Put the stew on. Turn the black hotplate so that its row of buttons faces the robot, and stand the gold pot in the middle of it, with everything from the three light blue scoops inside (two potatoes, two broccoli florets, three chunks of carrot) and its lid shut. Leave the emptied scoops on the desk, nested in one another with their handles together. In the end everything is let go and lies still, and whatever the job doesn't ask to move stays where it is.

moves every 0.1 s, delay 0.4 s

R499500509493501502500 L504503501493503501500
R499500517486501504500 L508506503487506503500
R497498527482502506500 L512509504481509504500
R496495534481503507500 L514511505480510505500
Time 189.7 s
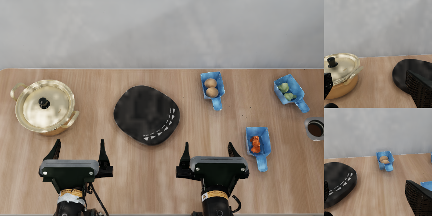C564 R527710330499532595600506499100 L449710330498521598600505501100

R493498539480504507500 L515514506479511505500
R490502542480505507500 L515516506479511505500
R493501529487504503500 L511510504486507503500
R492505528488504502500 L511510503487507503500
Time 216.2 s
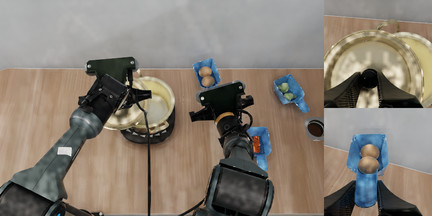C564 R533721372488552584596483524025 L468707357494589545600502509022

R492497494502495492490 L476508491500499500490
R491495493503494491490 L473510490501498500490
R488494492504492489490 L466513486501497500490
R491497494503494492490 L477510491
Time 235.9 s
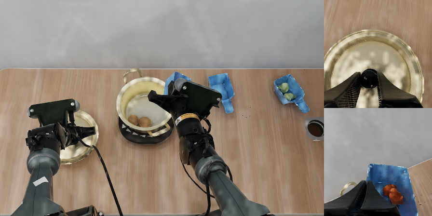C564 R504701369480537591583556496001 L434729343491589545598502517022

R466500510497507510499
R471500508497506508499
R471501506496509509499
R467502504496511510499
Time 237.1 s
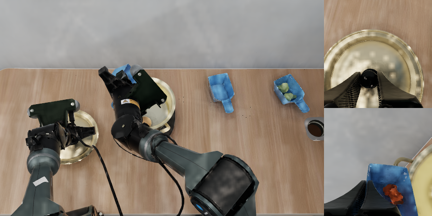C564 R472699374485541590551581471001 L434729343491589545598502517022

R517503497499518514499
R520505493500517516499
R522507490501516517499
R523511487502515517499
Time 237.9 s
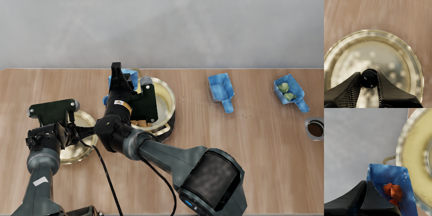C564 R480701372509545589501589454001 L434729343491589545598502517022

R518506487507511518499
R517505488508510519499
R516505489508510519499
R514505491508509519499
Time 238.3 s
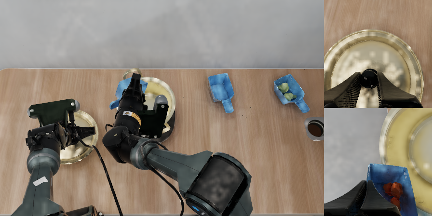C564 R486705367512545589474588459001 L434729343491589545598502517022

R512505492508508517499
R509503495506506512499
R508503496507505511499
R507504496507506513499
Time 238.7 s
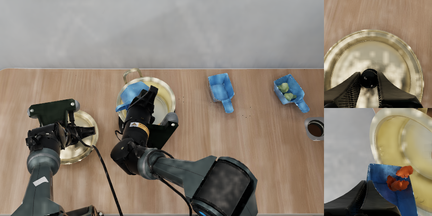C564 R490707364513541590453583469001 L434729343491589545598502517022

R506505496506505510499
R505506497506505512499
R505508498507506513499
R504508498508507516499
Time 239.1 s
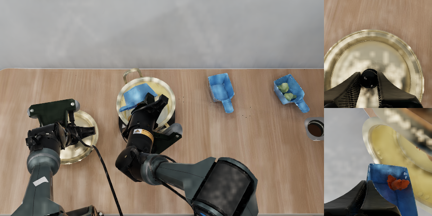C564 R493708362514537592436574479001 L434729343491589545598502517022

R503508499509507518499
R503505499507504511499
R503503499504502504499
R502502499
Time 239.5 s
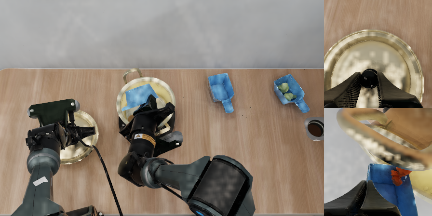C564 R494710361514533593423563490001 L434729343491589545598502517022

R502503499501500497499
R502503499500500497499
R502503499500499497499
R502502499
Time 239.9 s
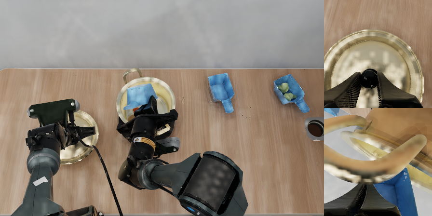C564 R494711361515529595414551498001 L434729343491589545598502517022

R501502499
hold
hold
hold
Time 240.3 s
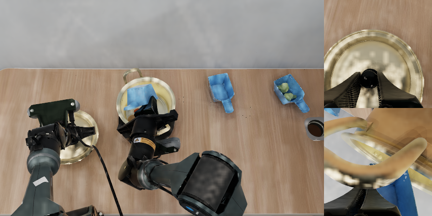C564 R495711361515529595415552498001 L434729343491589545598502517022

hold
R500496498500498496499
R500491497501496492499
R501486496501494487499
R501481497502492485499
R500477499503491482499
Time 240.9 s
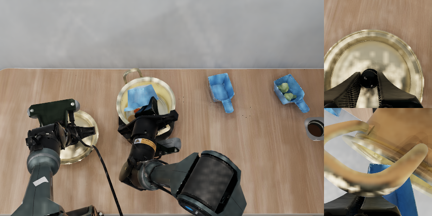C564 R495711361515528595415553498001 L434729343491589545598502517022

R499475501503490480499
R497474505504489479499
R496474508504489478499
R494476513503489478499
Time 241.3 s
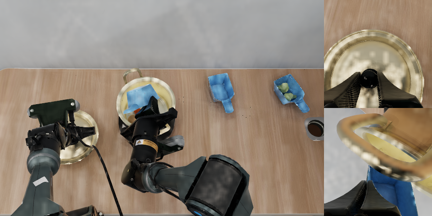C564 R495708360512526596424564493001 L434729343491589545598502517022

R492476516503490477499
R491477519503490478499
R491477519504490478499
R494482518503490478499
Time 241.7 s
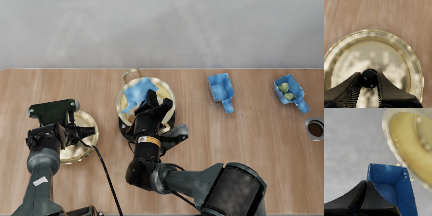C564 R494700361506519598443581487001 L434729343491589545598502517022

R496486517503490478499
R500490516503490478499
R501492515503490478499
R503493514502490478499
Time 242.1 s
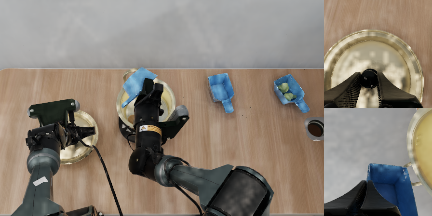C564 R492694367500516599468593485001 L434729343491589545598502517022

R505495513502491477499
R507496511502491477499
R507496510502491477499
R508496509502491477499
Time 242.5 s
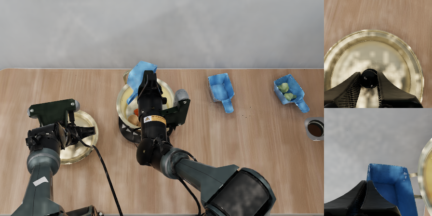C564 R492693372493516599494599484001 L434729343491589545598502517022

R510497509501491476499
R511498508501491476499
R511497507501491476499
R511496507502492476499
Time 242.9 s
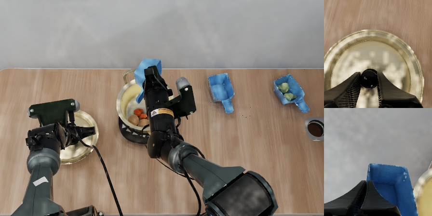C564 R495694376487518597524596485001 L434729343491589545598502517022

R512495506502492476499
R513495506502492477499
R513496506502492477499
R513498505502492476499
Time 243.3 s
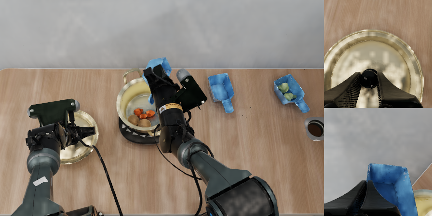C564 R498696378483523596547587487001 L434729343491589545598502517022

R514499505502492476499
R515501504501493476499
R515503504501493476499
R516506504501493476499
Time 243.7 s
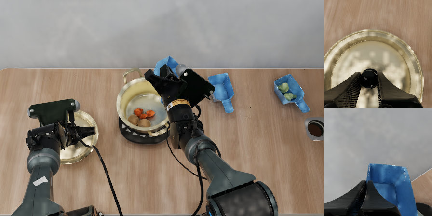C564 R501698379480529594569572493001 L434729343491589545598502517022

R517508504501492476499
R517512503500492476499
R517515502499492475499
R518518502498492475499
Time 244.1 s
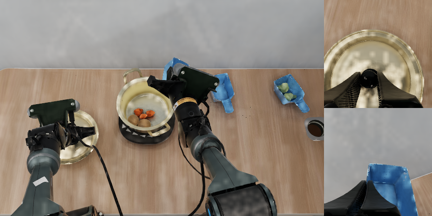C564 R505702379480535591586551499001 L434729343491589545598502517022

R520521501497492476499
R520521500497492477499
R518518500498493480499
R516515499498494483499
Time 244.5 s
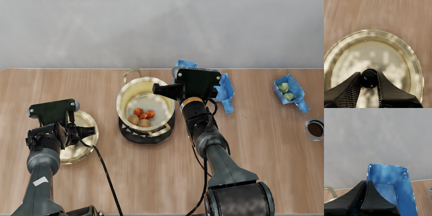C564 R510707379481542589597524510001 L434729343491589545598502517022

R512509500499497489499
R510507500499498492499
R510507500499498492499
R511507500499498492499
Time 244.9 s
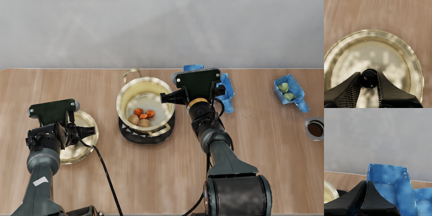C564 R515713379482548586598504518001 L434729343491589545598502517022

R510506500499497492499
R510506501499498493499
R510506501499498493499
R509504501500499494499
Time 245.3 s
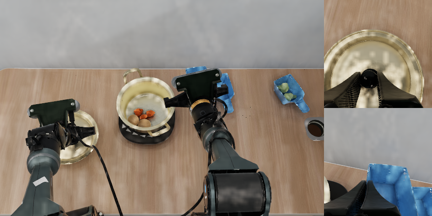C564 R517716379483551585597495522001 L434729343491589545598502517022

R507501501500499496499
R505499501
R505499501
R504498502
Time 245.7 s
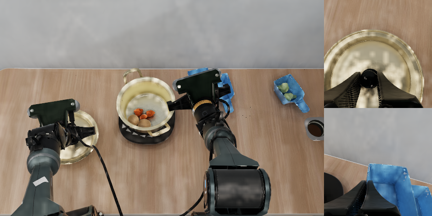C564 R519719378484553583596488526001 L434729343491589545598502517022

R505498502
R504498502
R503498501
R501498501
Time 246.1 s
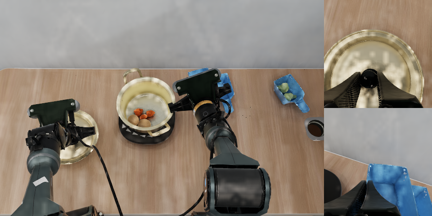C564 R519719378484554583595486528001 L434729343491589545598502517022

R501498501
R500498501
hold
hold
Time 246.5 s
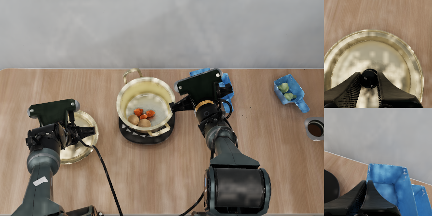C564 R520719378484554583595486527001 L434729343491589545598502517022

hold
R514499506501503499499
R528500511502506499499
R528501511502506499499
R528503511503503499499
R528503512503501499499
R520507509502499500499
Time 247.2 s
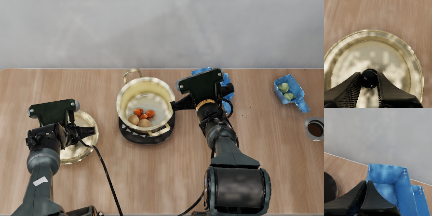C564 R524719380488554584596486523001 L434729343491589545598502517022

R510511506500497501499
R502516503500497501499
R500519502
R498519502500498499499
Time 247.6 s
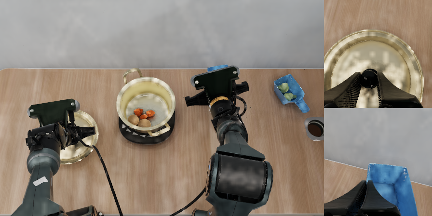C564 R533720383492552585597484519001 L434729343491589545598502517022

R499518502498499499499
R498515501
R498511501
R498505502
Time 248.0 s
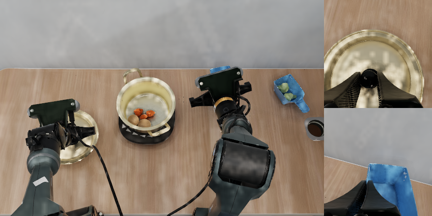C564 R535725384490553584597485521001 L434729343491589545598502517022

R498502502
R498501500502500501499
R498500499504499502499
R497500499504499501499
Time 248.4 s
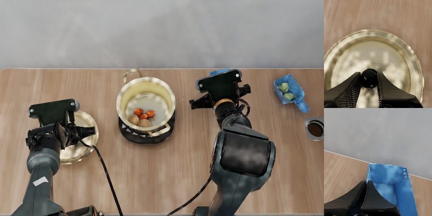C564 R536729385490555583596485521001 L434729343491589545598502517022

R497501497
R499503497
R499504497
R499503497499500501514
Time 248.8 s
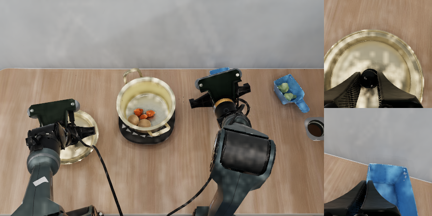C564 R535729386489552585596485522001 L434729343491589545598502517022

R499503496499500501506
R499503497500501501515
R499502498500500501512
R499500499500500500508
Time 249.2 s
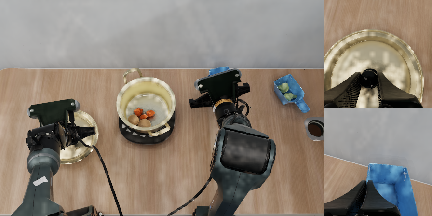C564 R535728386489551585596484522003 L434729343491589545598502517022

hold
R499488500
R499476500
R503466501498505496500
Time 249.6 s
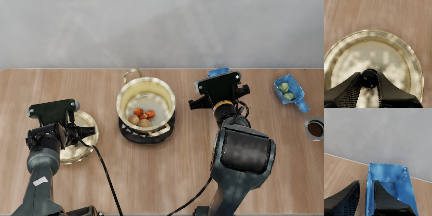C564 R535729385489551585597485521019 L434729343491589545598502517022

R507460504496509492500
R513467504494511489500
R517476502492513490500
R521485500490510492500
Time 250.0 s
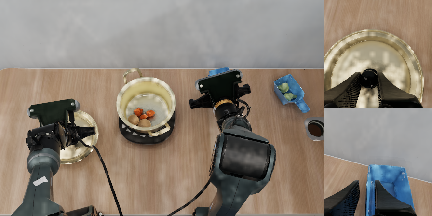C564 R535726384490552585597485521019 L434729343491589545598502517022

R522489500488508493500
R524491499488505496508
R527492499489502497508
R530496497489499500509
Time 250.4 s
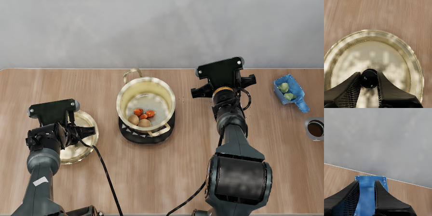C564 R540717385506558581596476511019 L434729343491589545598502517022

R531499497489498502505
R534502496490495503507
R537503495491493504505
R524501496494494503500
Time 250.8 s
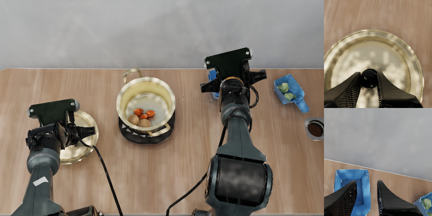C564 R549715385514569571596472508028 L434729343491589545598502517022

R523502496496493505505
R527504495496492506505
R529505494497491506500
R531506493499491506506
